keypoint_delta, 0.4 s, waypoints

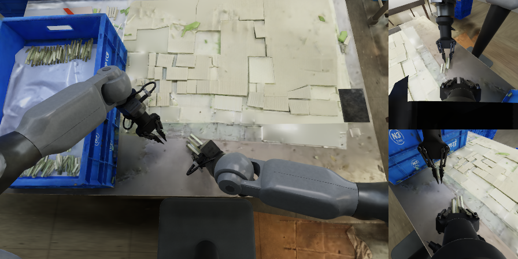R -35 822 163, -36 87 35, 70 0 72, 27. L -150 782 189, 37 87 -34, -67 0 -74, 13. Camera 848, -5 96 28, 100 5 0

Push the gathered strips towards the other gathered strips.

R475506505502499500494499495 L500500500503500503497500497
